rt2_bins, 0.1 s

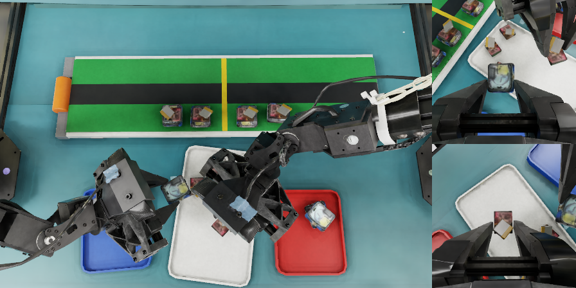R -85 -15 84, -45 40 -80, 68 73 -1, 25. L -43 82 91, 36 -64 -68, -87 -49 1, 36. Camera -133 0 685, 28 0 -96, 0 -100 0

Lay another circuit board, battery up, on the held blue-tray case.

0 138 130 133 128 128 120 255 128 128 128 128 128 128 255
